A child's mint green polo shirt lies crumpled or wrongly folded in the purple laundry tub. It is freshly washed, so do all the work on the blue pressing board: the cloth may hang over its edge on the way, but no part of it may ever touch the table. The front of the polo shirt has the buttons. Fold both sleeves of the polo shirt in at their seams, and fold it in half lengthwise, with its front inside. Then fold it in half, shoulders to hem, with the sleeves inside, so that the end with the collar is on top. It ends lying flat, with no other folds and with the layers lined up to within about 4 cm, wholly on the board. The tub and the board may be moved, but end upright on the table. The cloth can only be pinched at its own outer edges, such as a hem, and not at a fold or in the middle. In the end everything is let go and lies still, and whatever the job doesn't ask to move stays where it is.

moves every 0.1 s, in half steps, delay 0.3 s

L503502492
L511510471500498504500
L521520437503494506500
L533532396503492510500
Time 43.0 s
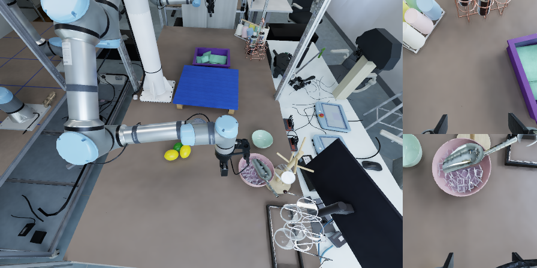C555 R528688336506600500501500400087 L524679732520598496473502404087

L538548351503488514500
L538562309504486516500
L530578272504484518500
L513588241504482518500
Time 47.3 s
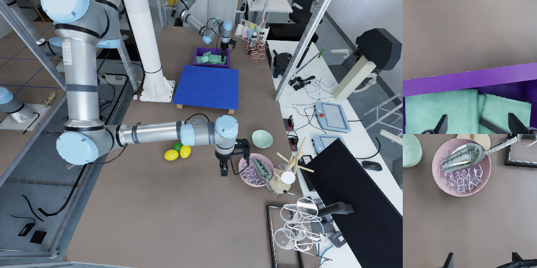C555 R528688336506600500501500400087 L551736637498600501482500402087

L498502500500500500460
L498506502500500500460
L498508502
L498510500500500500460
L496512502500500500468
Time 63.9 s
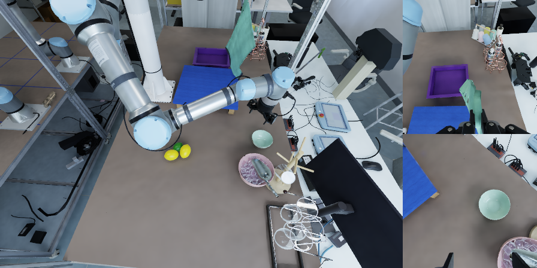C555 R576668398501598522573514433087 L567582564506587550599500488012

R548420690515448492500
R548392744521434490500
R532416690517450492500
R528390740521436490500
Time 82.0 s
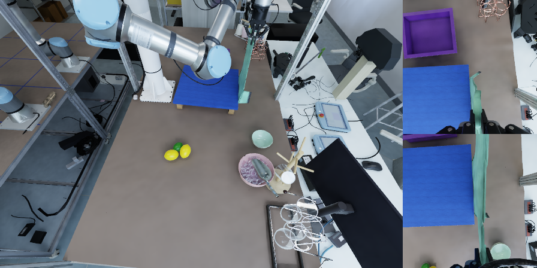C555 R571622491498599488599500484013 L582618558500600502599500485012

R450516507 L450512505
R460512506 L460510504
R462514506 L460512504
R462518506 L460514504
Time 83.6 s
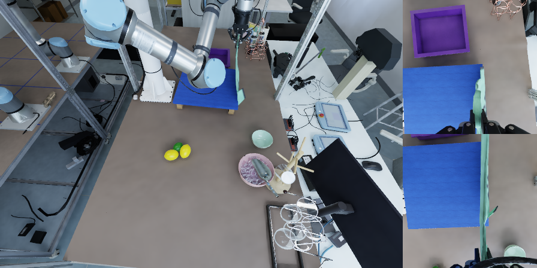C555 R552629495498599488599500484013 L562625561500600502599500485012

R456530507 L456528505
R456530507 L456528505
R456530507 L456528505
R466524504 L466522504
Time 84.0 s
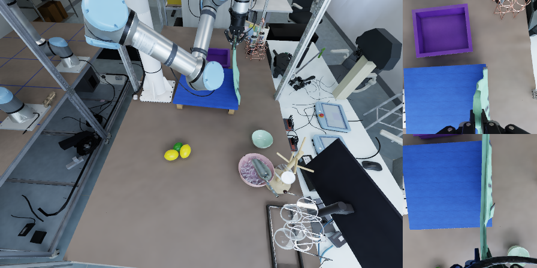C555 R547632495498599488599500484013 L557628562500600502599500485012

R466526504 L466522504
R466528504 L466524504
R464530504 L464528504
R462532504 L462530504
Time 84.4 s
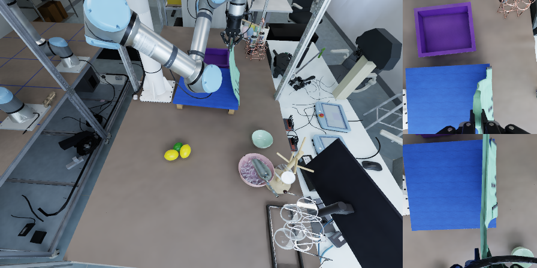C555 R542635496498599488599500484013 L553631562500600502599500485012

R460534504 L460532504
R460534506 L460532504
R460534506 L460532504
R460534506 L458532504
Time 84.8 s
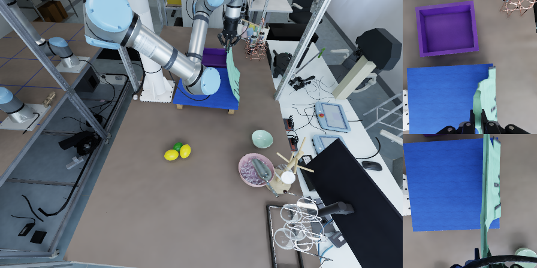C555 R538638497498599488599500484013 L549634563500600502599500485012

R468528505 L468526503
R468528505 L468526503
R468530505 L468528503
R466532506 L466530504
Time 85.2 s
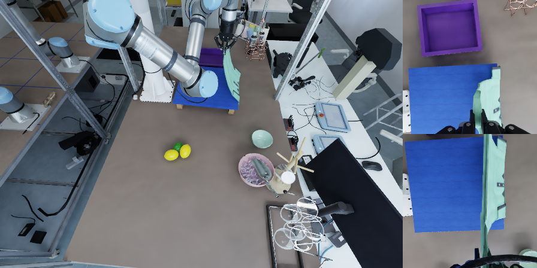C555 R534641497498599488599500484013 L545637564500600502599500485012

R464534504 L464532502
R464536504 L464534502
R464538504 L464536502
R464538506 L462536504
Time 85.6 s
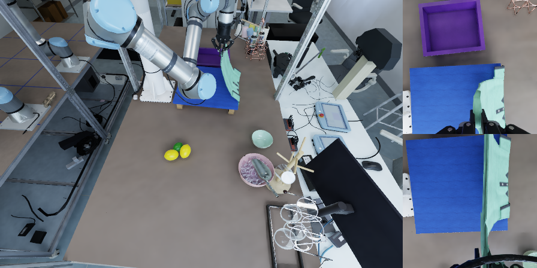C555 R530644498498599488599500484013 L540640564500600502599500485012

R462538506 L462536504
R470530505 L470528503
R470530505 L472528503
R472532503 L472530503
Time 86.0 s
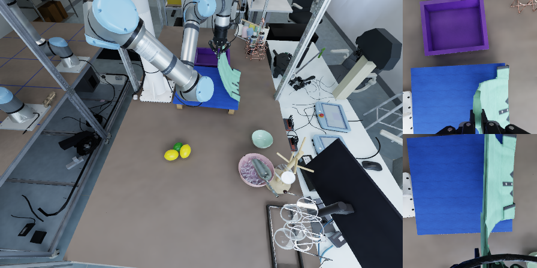C555 R526649498498599488599500484013 L536644565500600502599500485012

R470534503 L470532503
R468538503498500498490 L468536501
R466538506 L466538502498500498490
R466540506 L466538502
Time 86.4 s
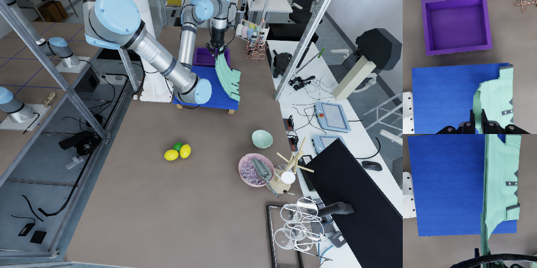C555 R523652499498599488599500484013 L533648566500600502599500485012

R466540506500500496490 L466538504
R466540506 L466538504500500496490
R472532503 L474530503
R472532503 L474530503
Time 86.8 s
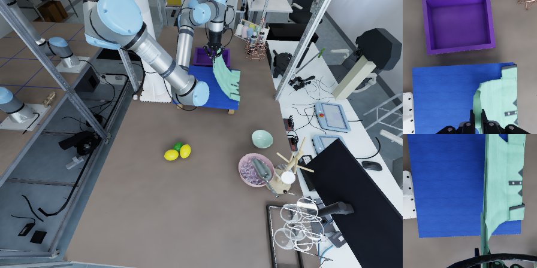C555 R519656499499599487599499484013 L530652566501600502599500485012

R472532503498500498490 L474532501
R470536505 L472534501498500498490
R470538505 L470538501
R468540505498500496490 L468538503498500496490
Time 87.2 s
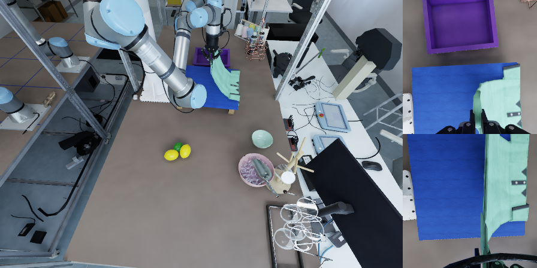C555 R516660500500599487599498484013 L526656567502600501599498485012

R468540505 L468540503
R468540503 L466540504
R468540503 L466540504
R474532503 L474530501
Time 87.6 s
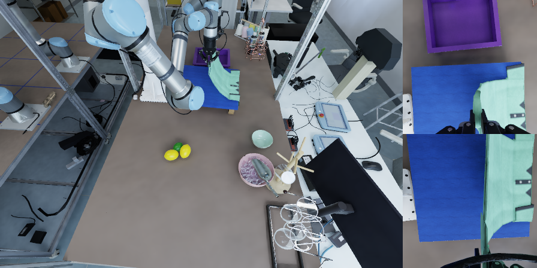C555 R512664501501599486599497484013 L523660567503600501599497485012

R474532503500498498490 L474530501500502498490
R472534505 L474532501
R470536505500498496490 L472534501498502496490
R468538505 L470536503
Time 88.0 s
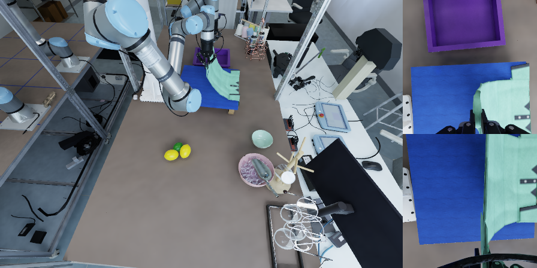C555 R509668501502599486599496484013 L519665568504600501599496485012

R468540505 L468538503
R468540503498500496490 L468538503498500496490
R468540503 L468540503
R468540503 L468540501
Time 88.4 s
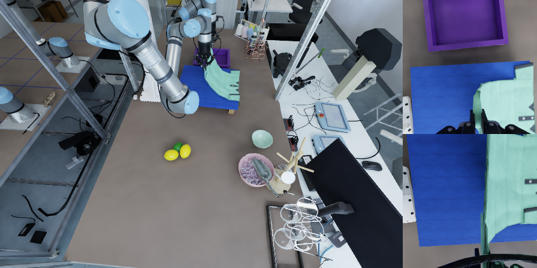C555 R506672502503599486599495485013 L516669568505600500599495485012

R474532503 L474530501
R474532505500500498490 L474530501
R472532505 L472530501500500498490
R470534505500500496490 L470534501
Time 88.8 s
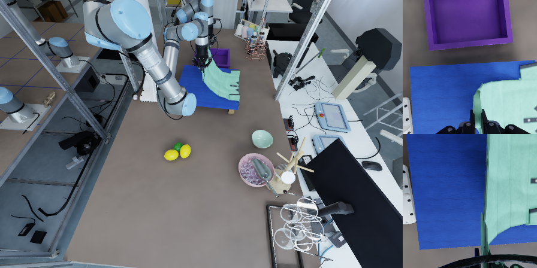C555 R503676502504599485599493485013 L513673569506600500599494485012

R468536505 L468536501500500496490
R466538506 L468538503
R466538506500500496490 L466538504
R464538506 L466538504498500496490
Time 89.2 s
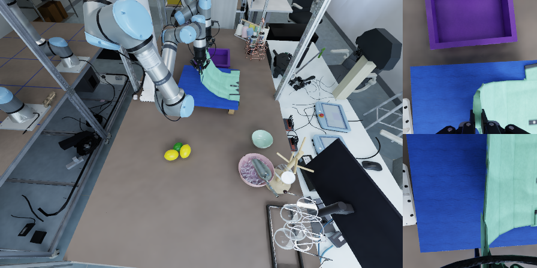C555 R499681503505599485599492485013 L510677569507600500599493485012

R464538506 L466538502
R472530503 L472528501
R472530505498500496490 L472528501
R470530505 L470526501498500496490
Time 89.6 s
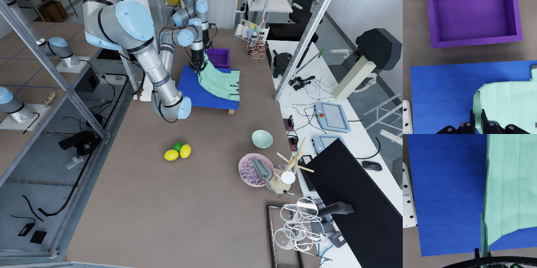C555 R496685503507599485598491485013 L506682570509600499598491485012

R467530508 L466528502
R465532508500500496490 L464530500497500494490
R463532508500500496490 L462532500
R463534508499500494490 L462532500
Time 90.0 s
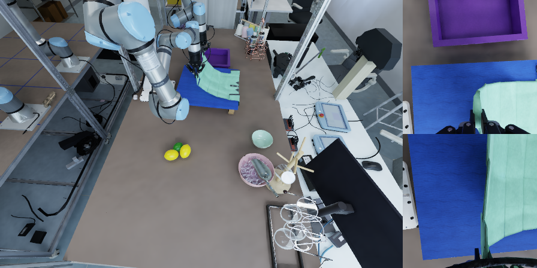C555 R492688504508598484598490485013 L503685570510600499598490485012

R461534508 L462532500500500496490
R461534508 L462532500500500496490
R468526505 L470524501
R469526507500500496490 L468524501500502496490
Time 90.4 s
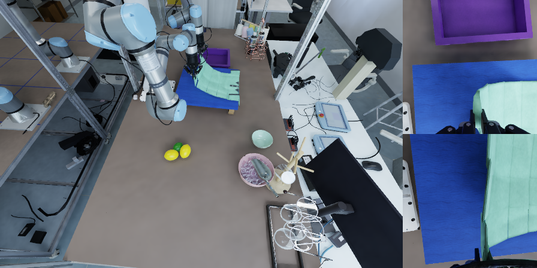C555 R488692505510598484598488485013 L498689570512599498598488485012

R469526507 L468524499
R465528508499500494490 L464526500498502496490
R463528508 L462528500497500494490
R461530508 L460530500
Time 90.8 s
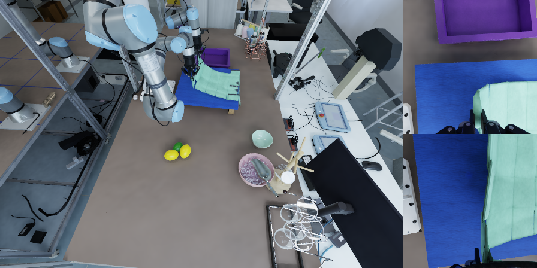C555 R484695506511598484598486485013 L495692571513599498598486485012

R461530508499500494490 L458530500
R459530510 L458530500500500496490
R461530510 L460528500500500496490
R469524507 L468522499
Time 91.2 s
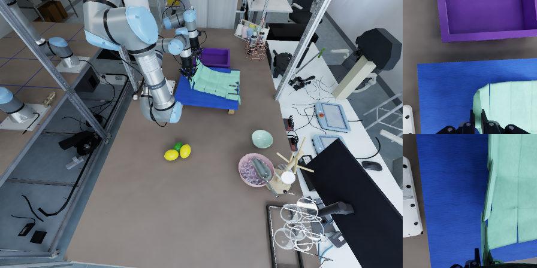C555 R480699507513598483598484485013 L490696571515599497598484485012

R471524507498500496490 L470522499500500496490
R472522505 L472520499
R472522505 L472520499498500496490
R472522505498500496490 L472520499
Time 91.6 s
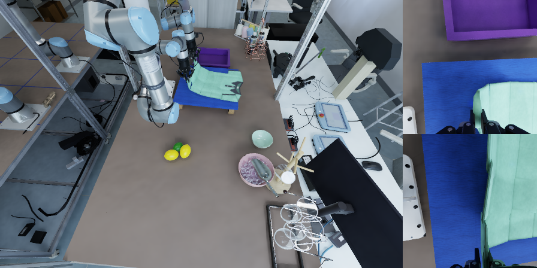C555 R477702508515597483597483485013 L486699571517599497597483485012

R474522505 L472518499
R474520505 L474516499
R476520505 L476514501500500498490
R478518504500500498490 L480514500
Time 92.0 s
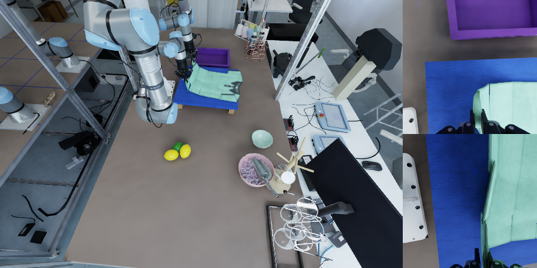C555 R473704509516597482597481485013 L483702571519598497597481485012

R480516504 L482512500500500496490
R482514504 L484512500
R484514502500500498490 L484510498
R486512501 L486508498
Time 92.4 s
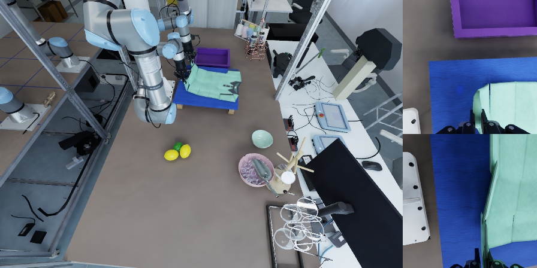C555 R471706509517597482597480485013 L480704571519598497597480485012

R488512501 L486508498
R488510501 L488506499
R490510501 L488506499
R490510501500500498490 L490506499
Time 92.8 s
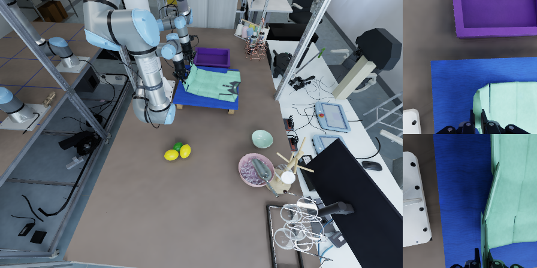C555 R469707510518597482597480485013 L479705572521598497597479485012

R490508501 L490506499
R490508501 L492506499
R490508501 L492504499
R490508501 L492506499498500498490
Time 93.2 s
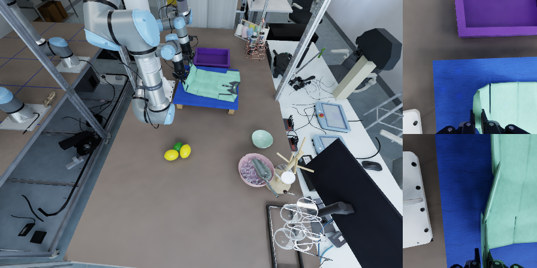C555 R468708510518597482597479485013 L477706572521598497597479485012

R492508501 L492506499
R492508501 L492506499
R492508501 L490504497
R492508501498500498490 L490504497
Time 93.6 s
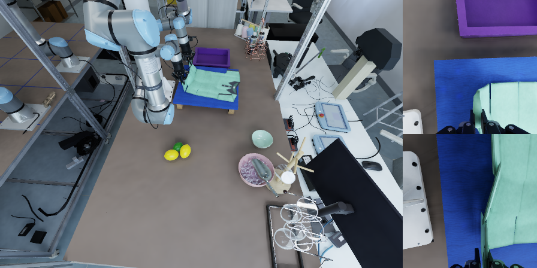C555 R467709510519597482596479485013 L477706572521598497597479485012

R490508501 L490504497
R492508501 L492502499
R494506501 L494502499
R496504500
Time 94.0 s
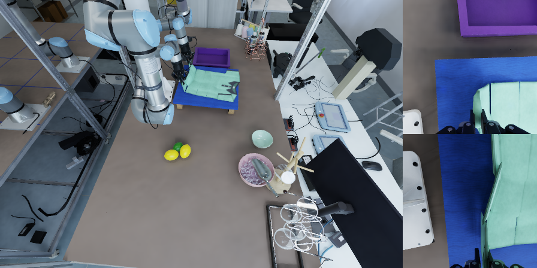C555 R467709510519597482596478485013 L476707572522598496596478486012

R496502500
hold
hold
hold
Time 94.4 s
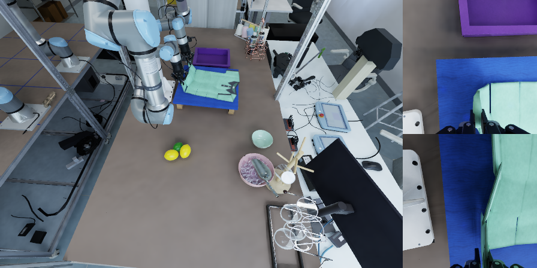C555 R466710510519596482596478485013 L475707572522598496596478486012

hold
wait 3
R496500500500500500530 L496498500500500500530
R490498501500500500530 L490498501500500500530
R490498501500500500530 L490498501500500500530
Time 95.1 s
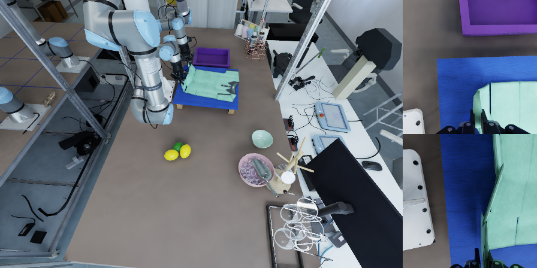C555 R466710510519596481596478485013 L475707572522598496597478486012

R490498501502500500530 L492500503502500500530
R492484501502500500519 L492486503502500500521
R494470501 L494472503502500500505
R494452499 L492452501
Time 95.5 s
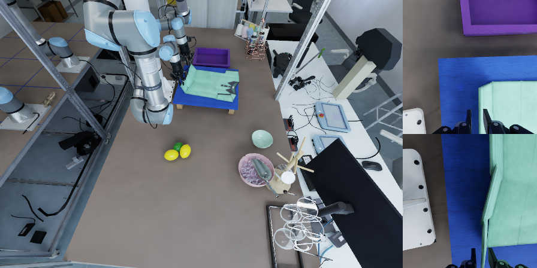C555 R465710510519596481596478485030 L474707571521598496597478486028

R492436501 L492438501
R512404501505500506500 L512406499501502506500
R532376499511500511500 L534380496501504512500
R564358495518502518500 L564360493504506522500
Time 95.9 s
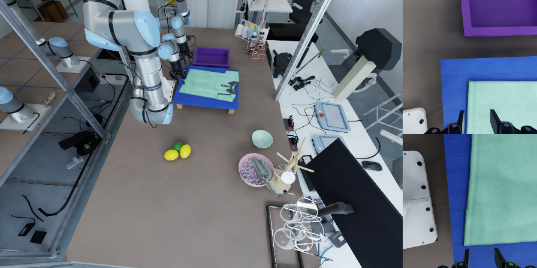C555 R464707510519596482596478485042 L473704572522598496596478485042

R589348490525502526500 L588350491505508528500
R576382492522502522500 L574382492505506524500
R586380491525502524500 L584380491505506528500
R591378490527504525500 L589380490505506530500
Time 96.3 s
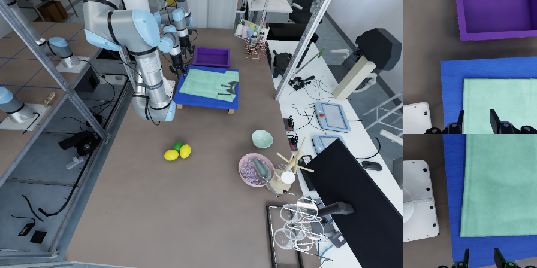C555 R467695510515598485597482484042 L477692571517598497597483484041

R574402492522502520500 L574404492505504524500
R554428494516502514500 L554430494502504518500
R532456497509500509500 L532458497501502510500
R516476498504500504500 L516478498
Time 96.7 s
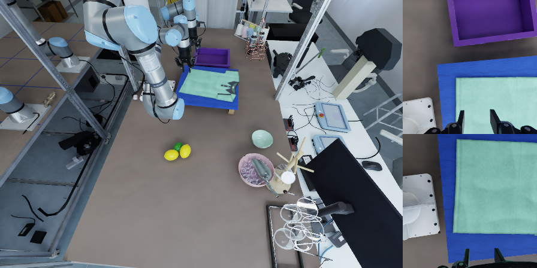C555 R477680509505600495598494481042 L487677570506600499598494481041

R508488499 L508490499
R504494500 L504496500
hold
hold
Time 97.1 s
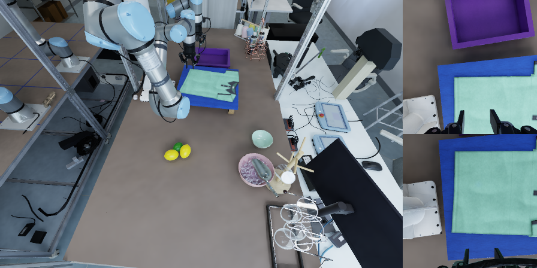C555 R482674509500600500598500481042 L491671570500600500598499480041

hold
hold
hold
R509496489500506500500
